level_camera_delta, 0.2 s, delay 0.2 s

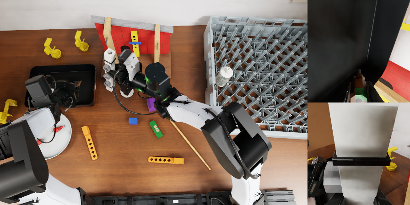R -141 602 354, -88 8 47, 48 14 87, 24. L -306 736 361, 19 62 76, -11 -75 65, 17. Camera 792, 0 93 36, 100 0 0

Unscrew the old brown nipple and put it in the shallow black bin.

R515496501503502499487 L500500500500500500523
